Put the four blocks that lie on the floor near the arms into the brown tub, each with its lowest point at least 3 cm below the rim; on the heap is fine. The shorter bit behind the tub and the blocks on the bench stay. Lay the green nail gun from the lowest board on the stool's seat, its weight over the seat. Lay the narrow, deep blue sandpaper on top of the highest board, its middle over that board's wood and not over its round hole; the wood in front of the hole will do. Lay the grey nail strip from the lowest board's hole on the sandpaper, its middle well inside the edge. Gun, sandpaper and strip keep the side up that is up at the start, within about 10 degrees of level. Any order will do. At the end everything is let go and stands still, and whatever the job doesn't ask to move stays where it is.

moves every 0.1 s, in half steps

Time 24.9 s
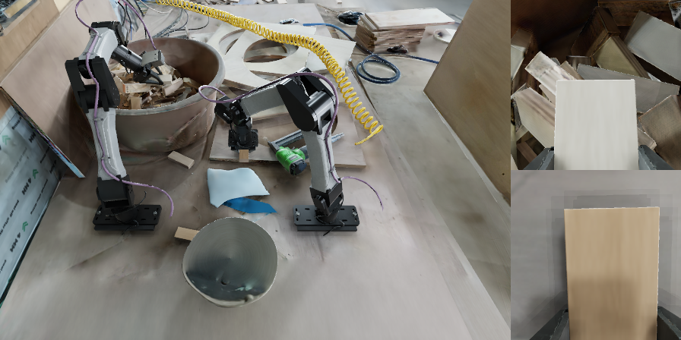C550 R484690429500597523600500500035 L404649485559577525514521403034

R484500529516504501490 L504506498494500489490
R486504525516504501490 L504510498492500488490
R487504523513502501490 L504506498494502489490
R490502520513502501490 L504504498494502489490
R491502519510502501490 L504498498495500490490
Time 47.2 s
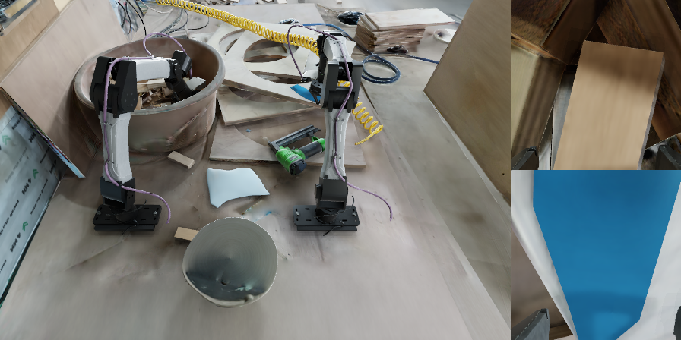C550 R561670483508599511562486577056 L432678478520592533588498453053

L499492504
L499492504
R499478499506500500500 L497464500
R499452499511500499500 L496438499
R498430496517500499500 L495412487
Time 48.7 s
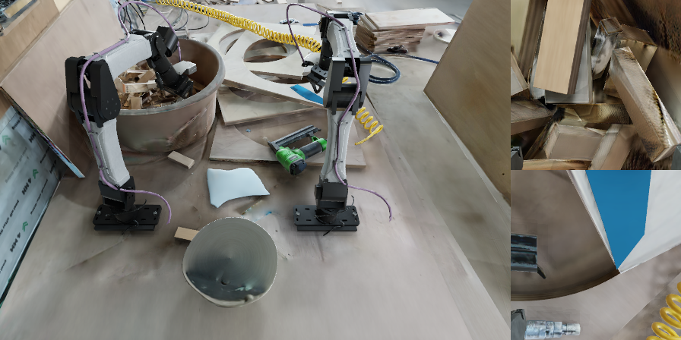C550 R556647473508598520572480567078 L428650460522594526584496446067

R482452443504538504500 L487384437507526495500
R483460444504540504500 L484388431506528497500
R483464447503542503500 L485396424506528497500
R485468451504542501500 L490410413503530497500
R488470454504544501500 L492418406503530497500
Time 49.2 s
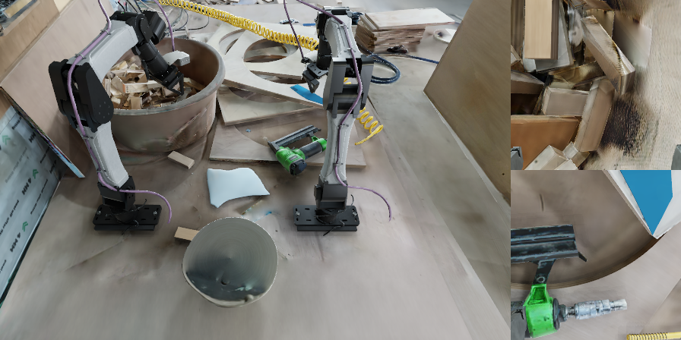C550 R552643464508598517586484549078 L426636449526594521575495434067

R491476454504544501500 L497426400506532497500
R492474455506544500500 L501432398506532497500
R491476457506542500500 L507446395507532498500
R492476458507542501500 L509464392504532498500
R492480458507542501500 L518480389503532500500
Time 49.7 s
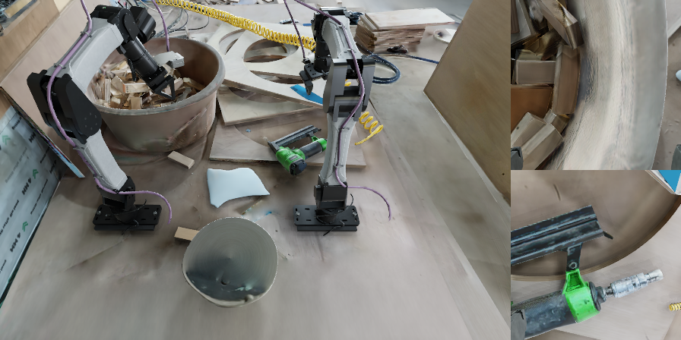C550 R550642457509599514596487527078 L426628433529594518563496422067

R494482459507544501500 L521484394504530498500
R493484461506544500500 L521488397506528497500
R493484464507544498500 L518490400506528497500
R494488462507542498500 L515494403506528497500
R495490461507542498500 L517498404506528497500
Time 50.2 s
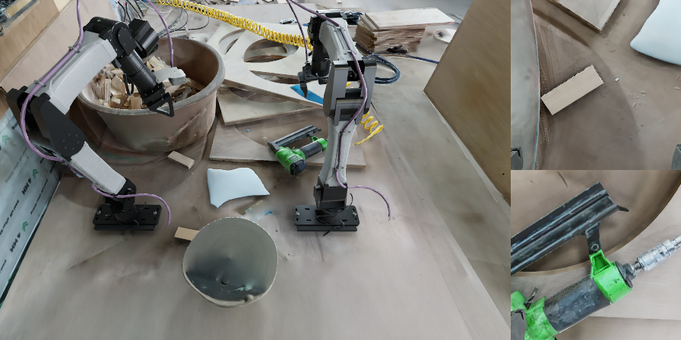C550 R547642450510599510599490502078 L429629415530594512548496413067

R495490461508542500500 L516504406506526497500
R494490465508544500500 L514508407504526498500
R494490468510544498500 L513512412506524497500
R494492471510544498500 L512514416507522498500
R494494468510542498500 L511520420507520498500
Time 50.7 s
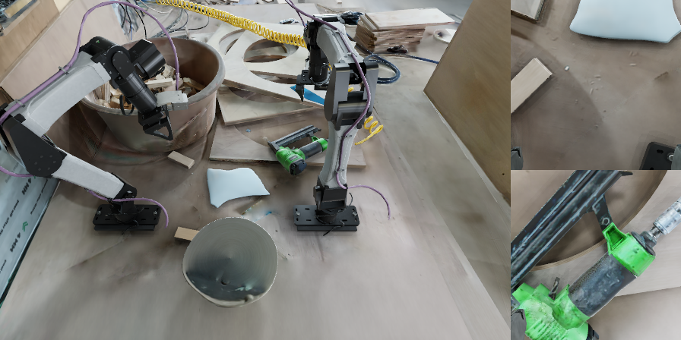C550 R545644444510599507597492478078 L433635396531595504530495405067

R496494469510542498500 L512520427507518498500
R497496470513542498500 L510524433508516497500
R496496472513544498500 L511526434508514497500
R496498472513544498500 L510528436510514495500
R496498475513542498500 L510528439508514494500
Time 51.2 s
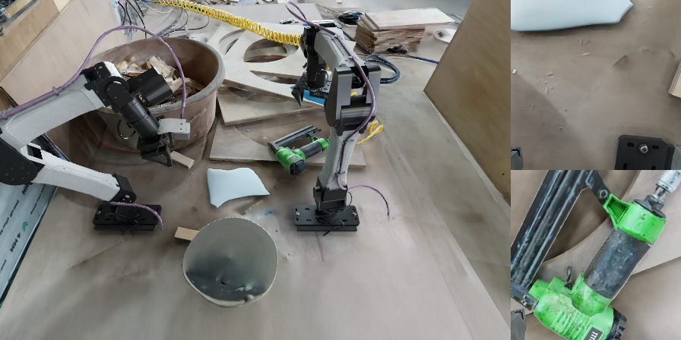C550 R542645437510599505589493455078 L435643379529596499513495401067

R496500475513542498500 L510532442508512491500
R496500475513542498500 L510532444507512490500
R496502475513542498500 L513534444508510488500
R496504475513544498500 L515534446506510487500
R496506475513544498500 L515536446505510486500
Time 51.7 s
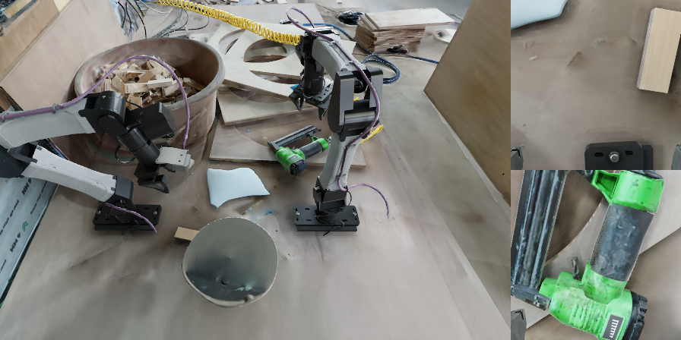C550 R540648431510599504575495434078 L435653364527596495496496400067

R496510475513544498500 L515536448504508484500
R496514475513542498500 L516538450505506483500
R496518475513542498500 L518538451503506481500
R496522478514540497500 L519540455502504480500
R498524482514538497500 L522534464499502480500
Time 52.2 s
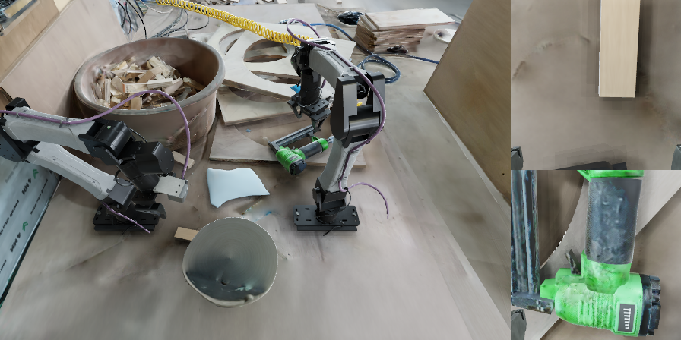C550 R538653425510599502557495418078 L434665352527596493483497401067

R501520487514532497500 L524524473499500480500
R503520494513526495500 L526516480499498480500
R503520497513520495500 L526512483499498480500
R504520498513514495500 L523510486499498483500
R507516498513512495500 L522506491499498483500
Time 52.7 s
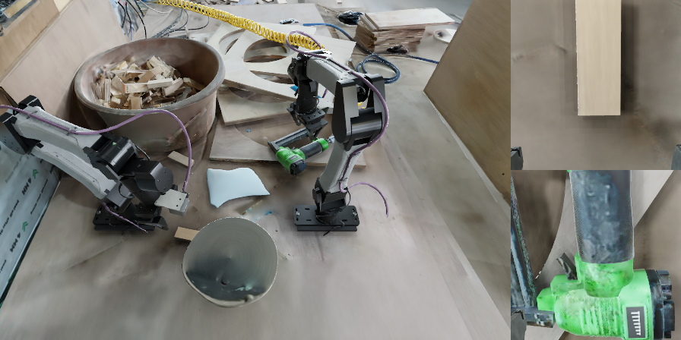C550 R537659423511599501546496411078 L435672348529595492481497402067

R507508501513508495500 L521502492498498485500
R506506503513506495500 L518502495499498486500
R507508501511504494500 L518502495499498486500
R508510500508504494500 L517502496501498487500
R508510500508502494500 L517504496501500487500
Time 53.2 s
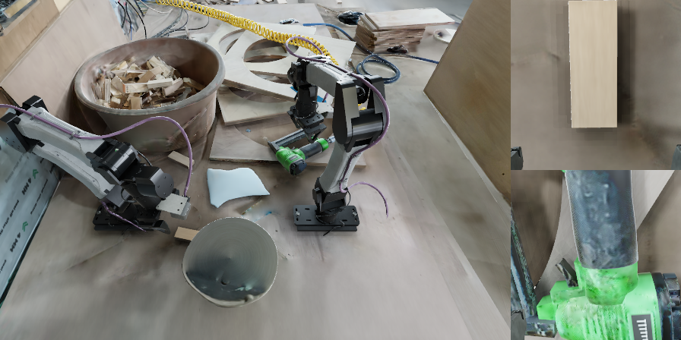C550 R537663422510599502542498409078 L436675347531595491481497402067

R509506502508502494500 L515500498501498487500
R510502501508502494500 L514494499499498489500
R509496502508500494500 L514490499499498489500
R508496500508500494500 L514488499499498489500
R510496498508500494500 L513488501499498489500
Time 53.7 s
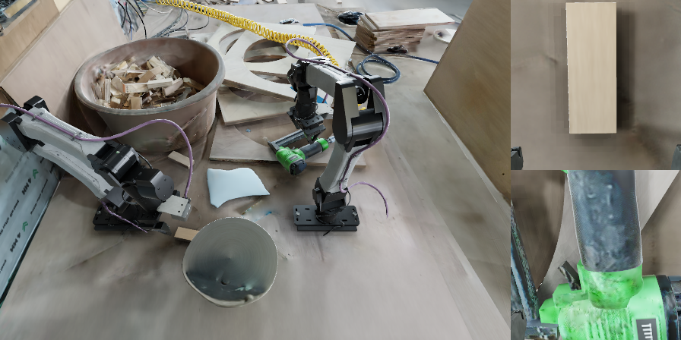C550 R537664423510599503542499409078 L436677347532594491481497402067

R510496498507500493500 L513488501501498490500
R508494500505500494500 L510490501500500492500
R507494501504500496500 L507492501500500494500
R504498501 L504494501
hold
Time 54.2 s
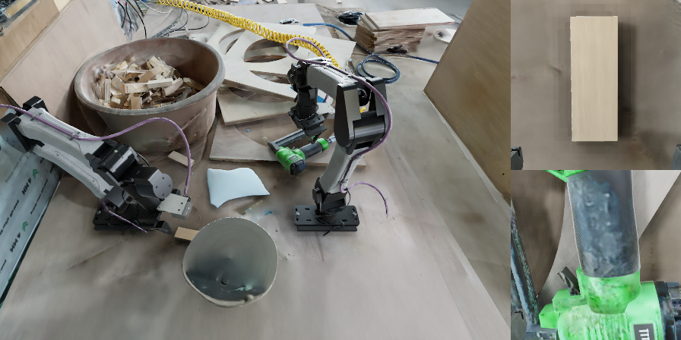C550 R538663423513599506542500409078 L438675347536593491482498402067

hold
hold
hold
R500522500499498504500 L503510500
R500544500497498506500 L504522498
R501564501495498512500 L506534500
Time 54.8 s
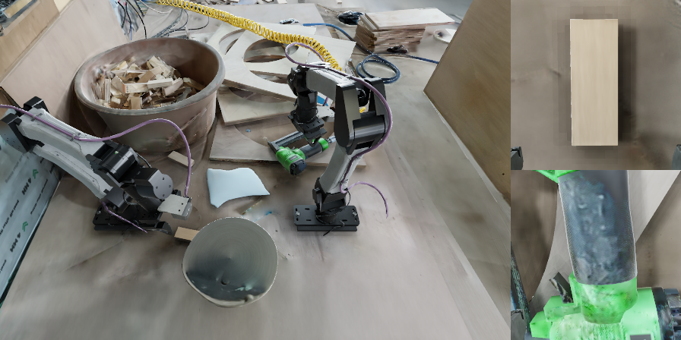C550 R538667421513599505542499409078 L438677347536593491481498402067

R499568507495498514500 L506540500
R496566513497498519500 L510538498
R492566515497496519500 L513536498
R489562515497496519500 L513536498
R489556515496496516500 L513536498498500496500
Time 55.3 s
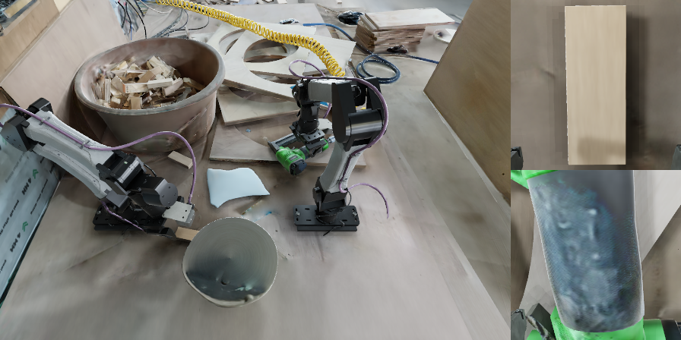C550 R539679421507600502542498409078 L438685347535593492481498402067

R491538513498498514500 L511524497
R492534512498498511500 L513524498
R492532509498498511500 L513524498
R493532505496498510500 L510524498
R496530502495498509500 L507522498
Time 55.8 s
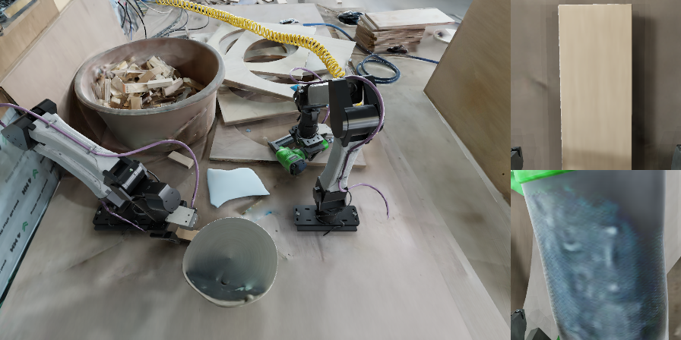C550 R539685422504600501542500409078 L440690347536593491481498402067

R494526503498498509500 L508518497
R494526503496498507500 L506520500
R496522502496498507500 L503516500
R496522502496498507500 L503516500
R497524500496500507500 L503518500
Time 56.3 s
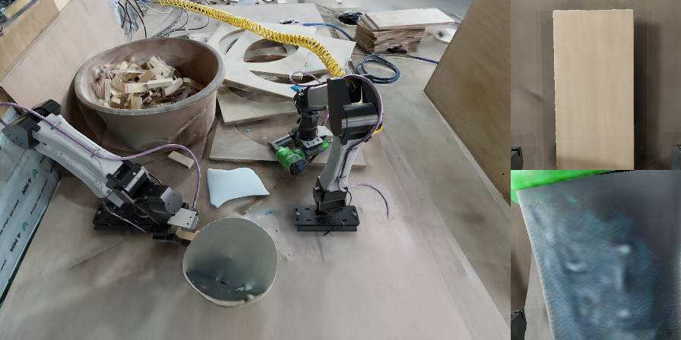C550 R539688423503600502543501409078 L441692346537592491481498402067

R497526497496500507500 L503520500
R496520499495500506500 L501516501
R497514500496500507500 L501508501
R496510502496500507500 L500504500
R497508500496500507500 L499504501
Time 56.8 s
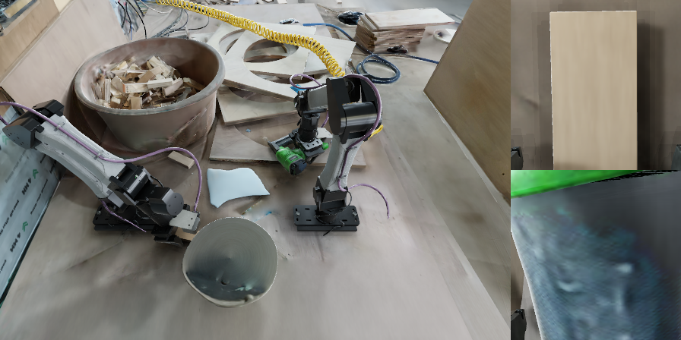C550 R539689423502600502542501409078 L441694346537592491481498402067

R496508499495498506500 L496506502
R496508499495498506500 L496506502
R496506499496498504500 L496506502
R497502500 L497504500
hold
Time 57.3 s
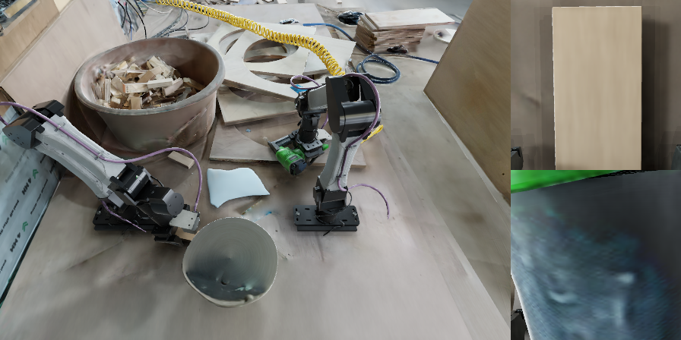C550 R538691422500600500543500410078 L441694346537593491481499402067

hold
hold
hold
R500500503500500500460 L500500500500502500460
R500500503500500500460 L500500500500502500460
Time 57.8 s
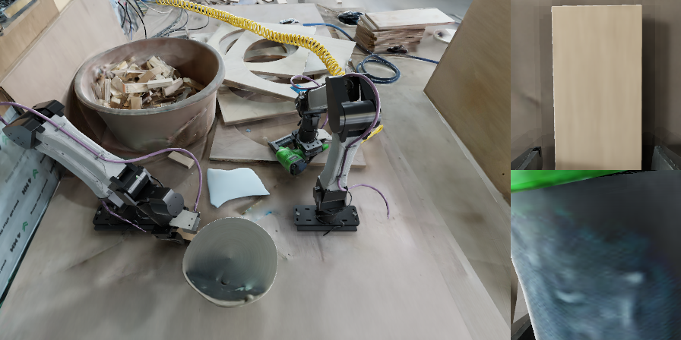C550 R538691423499600500543500410059 L441694347537593492481499402042

R500500503500500500460 L500500500500500500460
R500500500499500499460 L499500499500500500466
R500500500499500499460 L499500499500500500466
R500500500500500500460 L499500499500500500466
hold
